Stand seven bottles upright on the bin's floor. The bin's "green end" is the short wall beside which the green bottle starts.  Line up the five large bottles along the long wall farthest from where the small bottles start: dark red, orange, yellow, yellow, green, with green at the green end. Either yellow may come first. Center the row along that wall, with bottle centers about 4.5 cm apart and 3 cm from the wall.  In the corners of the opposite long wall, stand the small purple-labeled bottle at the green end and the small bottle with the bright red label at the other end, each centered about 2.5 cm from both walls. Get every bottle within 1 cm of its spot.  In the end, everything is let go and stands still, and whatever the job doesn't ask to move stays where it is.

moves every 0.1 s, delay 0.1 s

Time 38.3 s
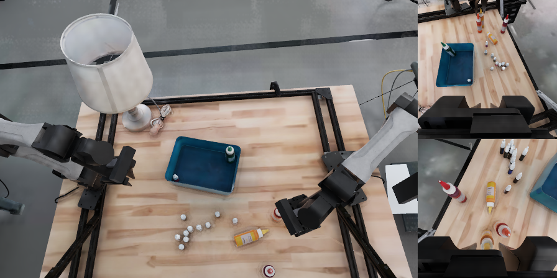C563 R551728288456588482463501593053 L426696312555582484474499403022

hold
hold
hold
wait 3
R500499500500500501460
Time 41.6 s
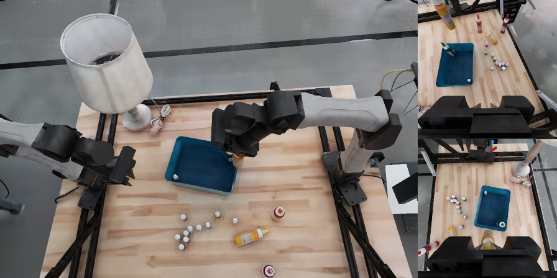C563 R505688331451587504506498600018 L426696312555582484474499403022

R454536545499504501490
R458536541499503501490
R474535527498501500490
R488535516498499498490
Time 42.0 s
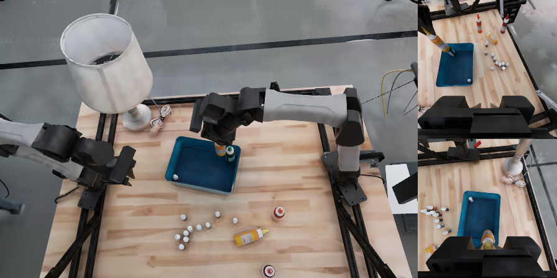C563 R492703347452588509514498599018 L426696312555582484474499403022

R496522506498498499490
R498516501498497499490
R497509500
R497507500
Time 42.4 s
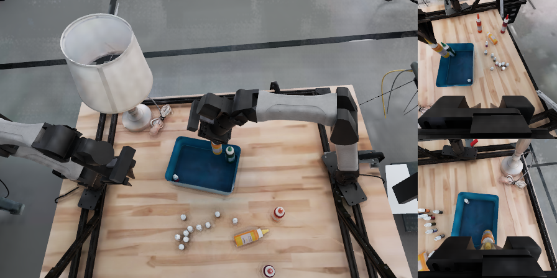C563 R489708350451587508513498599018 L426696312555582484474499403022

R499507500
R499507501
R499507501
R500507501
R500507501
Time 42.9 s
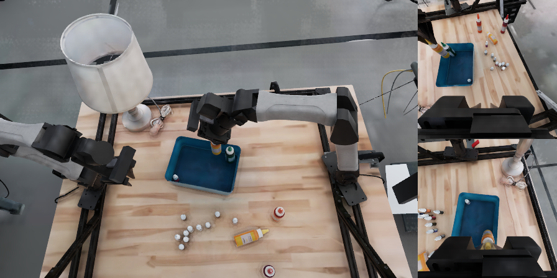C563 R489708350451587507512499599018 L426696312555582484474499403022

R500506500
R500504499
R500502499
hold
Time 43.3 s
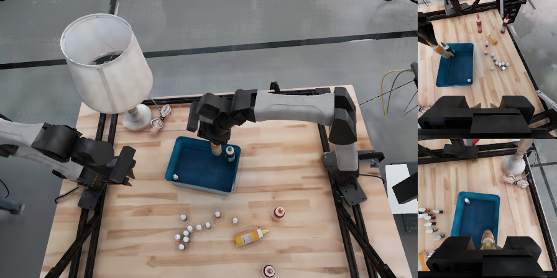C563 R489709350452587506512500599018 L426696312555582484474499403022

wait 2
R503504500
R506508500
R508515500501501501490
R507515501
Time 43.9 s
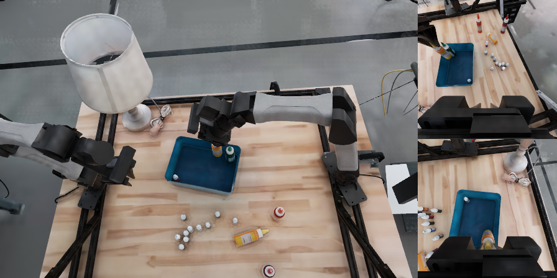C563 R489714350453588506512500599018 L426696312555582484474499403022

R506512502
R504507503501501504490
R501504505501501504490
R502504505501502503490
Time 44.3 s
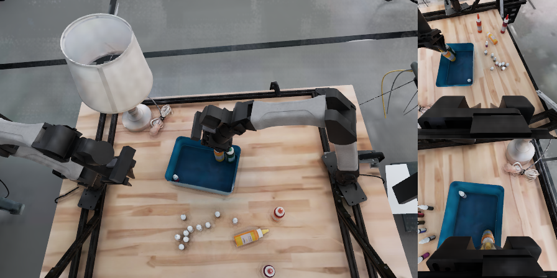C563 R491724350454588506512500599018 L426696312555582484474499403022

R499500504501501504490
R499499503501501503490
R501501502
R503504502500501499490
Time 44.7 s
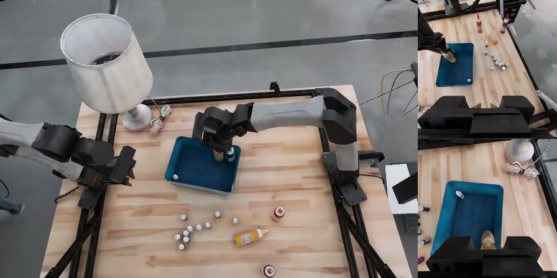C563 R490727351451587507513500599018 L426696312555582484474499403022

R504504502
R504503502
R504503502
R504503502
R504503502
R504503502
R503503501
R503503500
R503503501
R503503501
R503503501
R503503500
R503503501
R503503501
R502503501
R502503501
R502502500
R502502501
R501502501
R501502501
R501502501
R501502501
R501502501
R501502501
R501502500
R501502500
R501502500501500500532
R501502500501500500532
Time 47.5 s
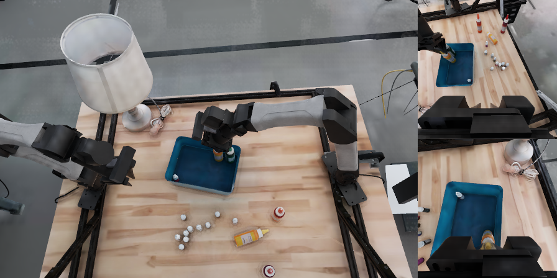C563 R490727351451587506513500599019 L426696312555582484474499403022

R502502500500500499529
R492491499500499504508
R487481499500498508500
R487480499500498508500
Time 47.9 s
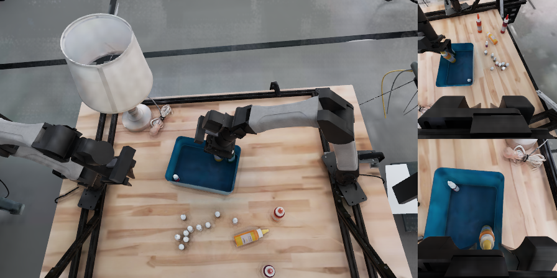C563 R494732352458590507515499599051 L426696312555582484474499403022

R488481499500498507500
R490482499500499506500
R490482499500499506500
R486452500502499513500
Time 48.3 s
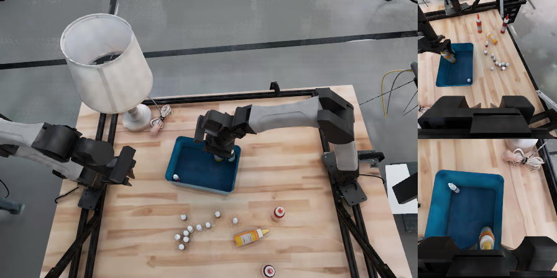C563 R493732352456590507514499599051 L426696312555582484474499403022

R482424501503499518500
R501425494502498513500
R523441485500498505500
R551475464499493496500
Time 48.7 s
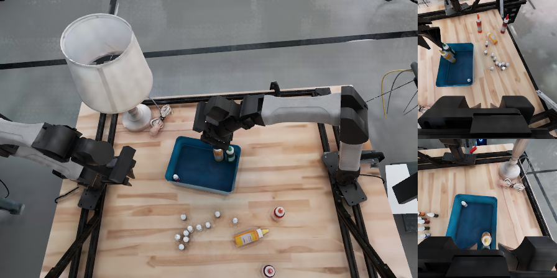C563 R491710352443581510514498599051 L426696312555582484474499403022

R564497449498489493500
R573511433498484493500
R573515430498482496500
R569516431498480498500
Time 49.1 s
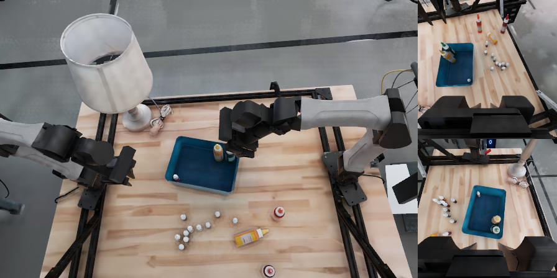C563 R510702337441581503502498600051 L426696312555582484474499403022

R567517431498480499500
R566520431498480498500
R566523432498482497500
R559527444499488495500
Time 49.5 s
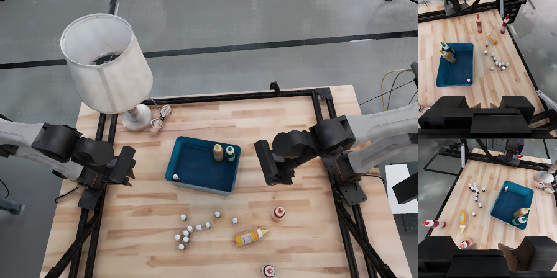C563 R531701312438576484474499597051 L426696312555582484474499403022

R551530456500494494500
R531541477503503490500
R515550492506509488500
R504542502506511491500
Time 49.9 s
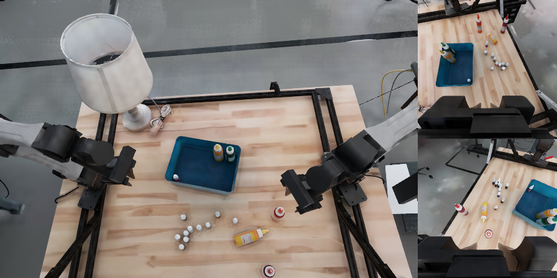C563 R545705295441576473461503592051 L426696312555582484474499403022

R503532503505508493500
R504521504504505495500
R504519503504503495500
R506520503504503494500
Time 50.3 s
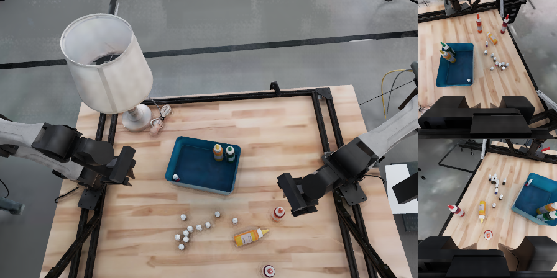C563 R544709295441577477467502594051 L426696312555582484474499403022

R506520503504502494500
R506520503504502494500
R506520503505502494500
R506518502504502495500
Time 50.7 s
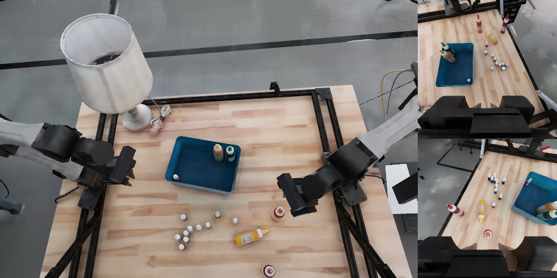C563 R544711295442578478468502595051 L426696312555582484474499403022

R504512502503501497500
R502505502
hold
hold
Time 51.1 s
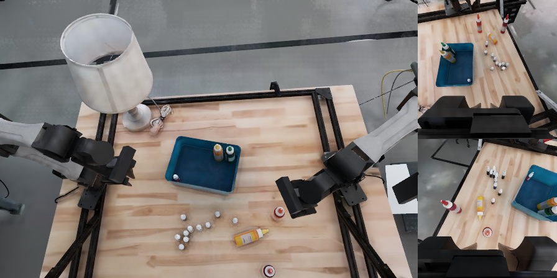C563 R545714296444581482469500595051 L426696312555582484474499403022

hold
R495517500501500497500
R490534500502501496500
R489540499502501496500
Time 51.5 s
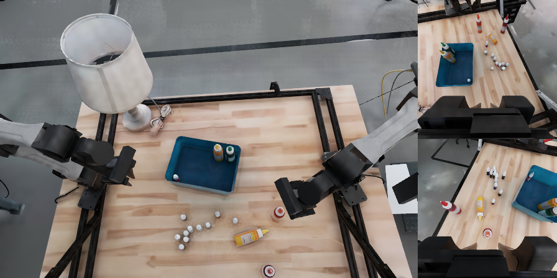C563 R544717295444581482469500595051 L426696312555582484474499403022

R490536501501500497500
R489517499499500501500
R491504498498499502500
R495498499
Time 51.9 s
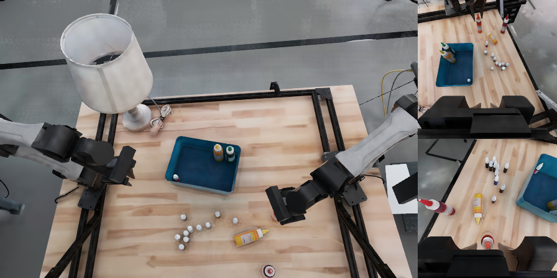C563 R540727294445582483471499596051 L426696312555582484474499403022

R497498500
R498499501
R498498501
R498499501
R498499501
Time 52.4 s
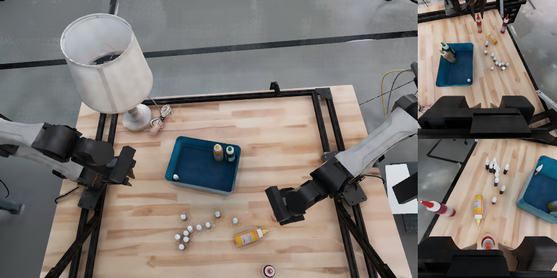C563 R540727294444581483471500596051 L426696312555582484474499403022

R498498500
hold
hold
hold
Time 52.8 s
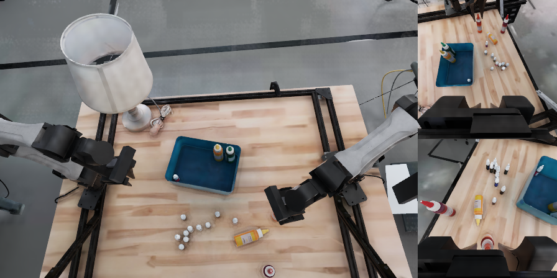C563 R539727294445581482469500595051 L426696312555582484474499403022

hold
hold
hold
R499499500500500500460
R499499500500500501460
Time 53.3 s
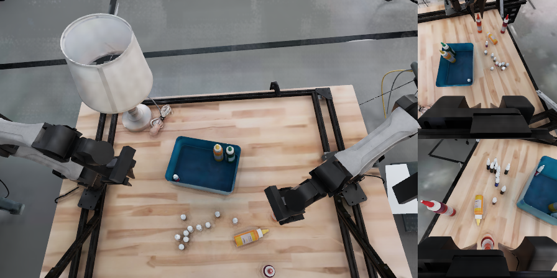C563 R539727294445581482469500595043 L426696312555582484474499403022

R499499499500500501464
R499499500500500500482
R499499500500500500482
R499499499500500501482
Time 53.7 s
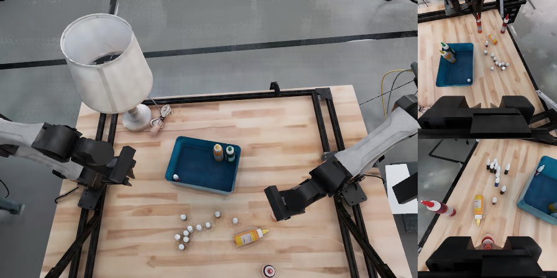C563 R539727294445581482469500595018 L426696312555582484474499403022

R484476500498501505490
R468454500495502509490
R456438513496504508490
R452434524498505506490
R450448537501505501490
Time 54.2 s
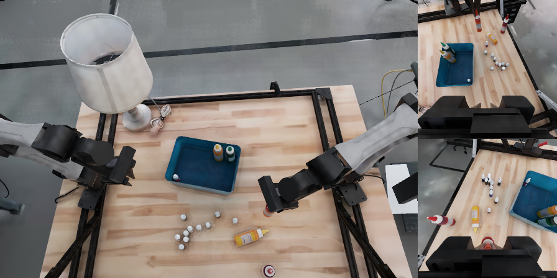C563 R530715298439578483474501597018 L426696312555582484474499403022

R447459541502505500490
R442470544501505499490
R440476544500505500490
R436482545500506500490
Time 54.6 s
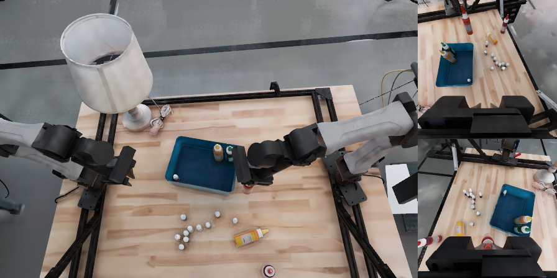C563 R512703314439579492486499599018 L426696312555582484474499403022

R435487545500507501490
R434492545500508501490
R434494547500509502490
R433496548500509502490
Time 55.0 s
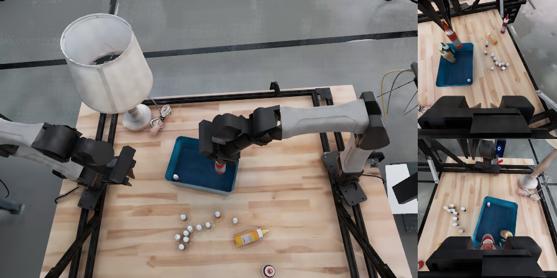C563 R489700331439579500498499600018 L426696312555582484474499403022

R433497549500509503490
R442500543499507502490
R451504537499505502490
R476517523499503498490
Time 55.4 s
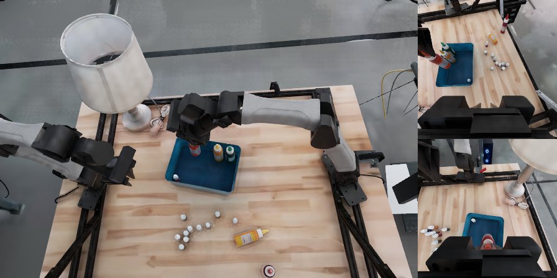C563 R469701348439579507509499600018 L426696312555582484474499403022

R496527511498501495490
R502523502498499495490
R500519499499498496490
R499514499
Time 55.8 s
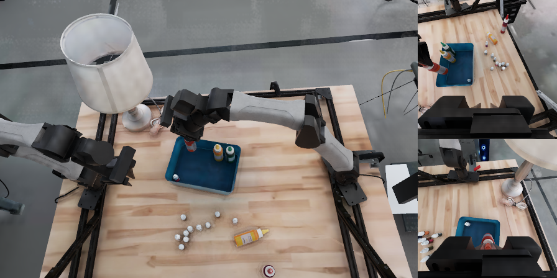C563 R465706353441580507512499599018 L426696312555582484474499403022

R499513500
R499512499
R499511499
R499511499
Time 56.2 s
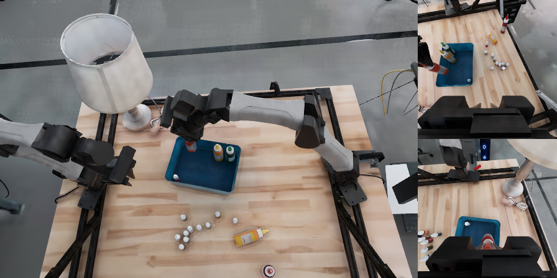C563 R465706353441580507511499599018 L426696312555582484474499403022

R499511500
R499509500
R499506500
hold
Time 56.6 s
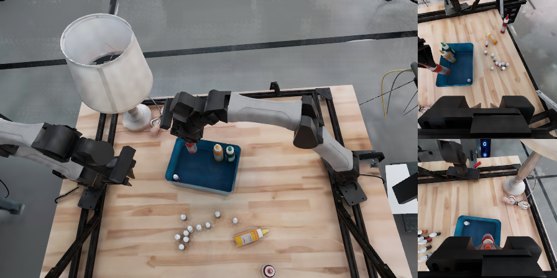C563 R465709353443582506510500599018 L426696312555582484474499403022

R500498500
R500497500
R500497500
R500498500
R500497500
R500498500
R500497501
R500498501
R500498500
R504498502500501502490
R508498503
R514508504500502500490
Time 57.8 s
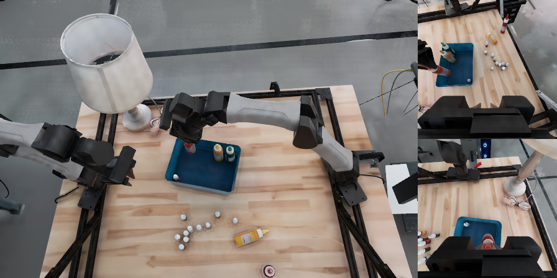C563 R464711353442581506510500599018 L426696312555582484474499403022

R513509505
R509507505501502503490
R509506505501502503490
R507503505501502503490
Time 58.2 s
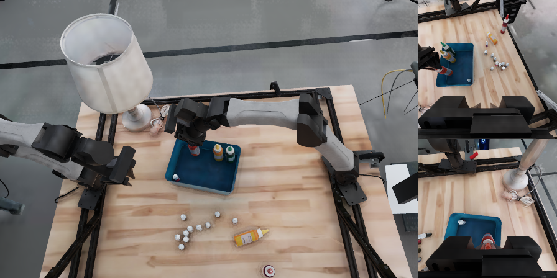C563 R466720355443582507512500599018 L426696312555582484474499403022

R506500504500502503490
R504494504501502504490
R504491503501501504490
R504496501500501502490
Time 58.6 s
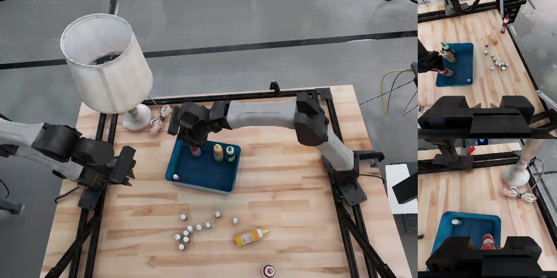C563 R467726357442581508513500599018 L426696312555582484474499403022

R504502500500501500490
R504501500
R505501499
R505501499
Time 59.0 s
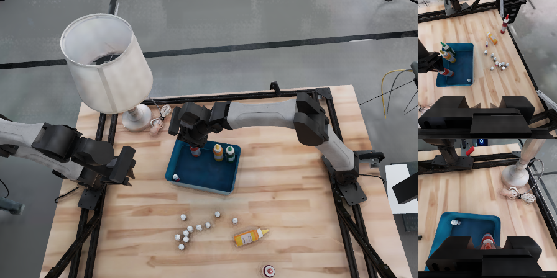C563 R466727357441581508513500599018 L426696312555582484474499403022

R505501499
R505501499
R505501499
R505501499
R505501499
R504501499
R503500499
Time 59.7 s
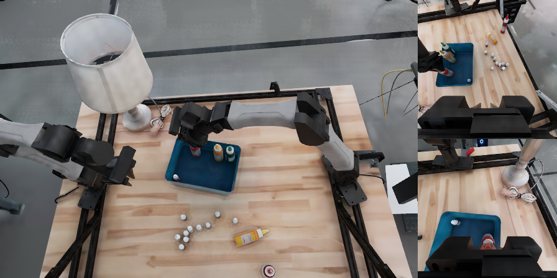C563 R467727357441581508513500599018 L426696312555582484474499403022

R503500499
R502501499
R502500500
hold
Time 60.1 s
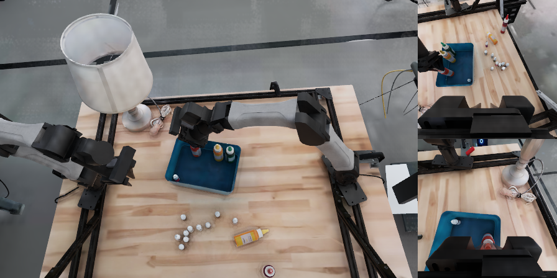C563 R467727357441581508513500599018 L426696312555582484474499403022

hold
hold
hold
hold
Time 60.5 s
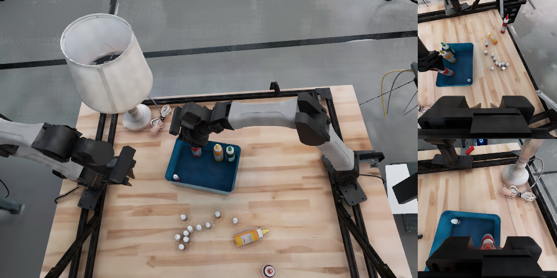C563 R468727357442581508514500599018 L426696312555582484474499403022

R500500500500500500540
R500500500500500500540
R499500500500500500537
R497499500500500501516
R496498500
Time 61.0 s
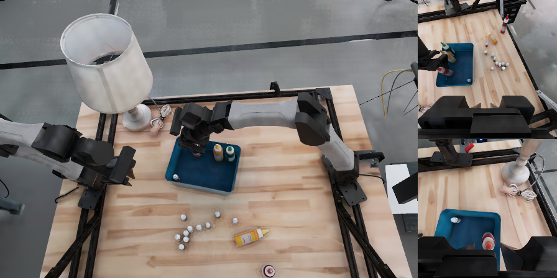C563 R469727357443582508514500599061 L426696312555582484474499403022

R496498500
R496498500
R504478493501499503500
R512458486501499506500
R529445474501497508500
R541437464501496509500
R550445451501492512500
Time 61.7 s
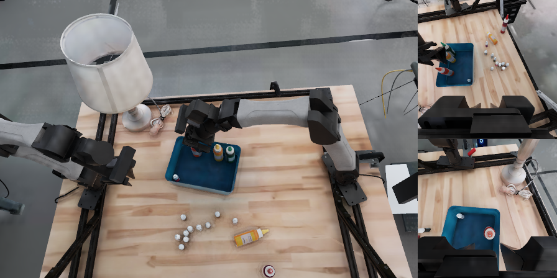C563 R475718353441580508513500599060 L426696312555582484474499403022

R556458445501489513500
R561489439500487512500
R559511435499485512500
R557531431498483513500
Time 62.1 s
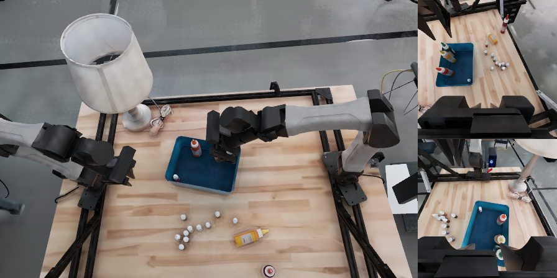C563 R493705336427568502502500600060 L426696312555582484474499403022

R555542430498482513500
R553545431497482514500
R551546432496482514500
R551555435497484510500
